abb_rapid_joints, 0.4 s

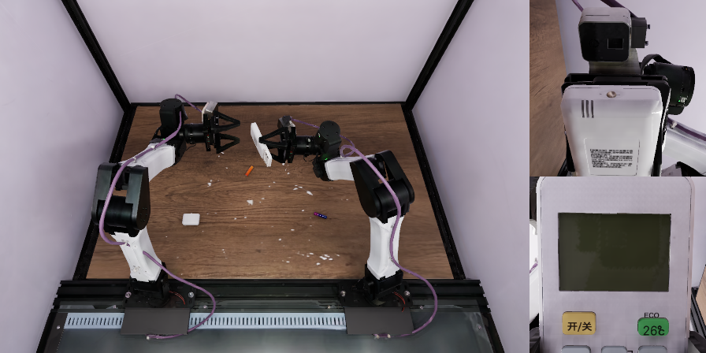R joints 21 117 63 67 -71 97, 371 7 226, -4 100 7, 9 7 -99, 54. L joints -7 106 68 21 78 -69, 408 88 241, 9 -99 -8, -8 -9 99, 80. Camera -177 -1 946, 52 1 -85, 0 -100 -1
T_ROB_R: MoveAbsJ [20.9,116.8,62.9,67.3,-71.4,97.2], vmax, fine, tool0;
T_ROB_R: g_MoveTo 53.6;
T_ROB_L: MoveAbsJ [-6.9,106.1,68.3,21.2,77.5,-68.8], vmax, fine, tool0;
T_ROB_L: g_MoveTo 79.9;

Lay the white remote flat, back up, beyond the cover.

T_ROB_R: g_MoveTo 12.4;
T_ROB_L: MoveAbsJ [-9.1,107.5,67.6,27.8,75.4,-73.0], vmax, fine, tool0;
T_ROB_L: g_MoveTo 80.4;
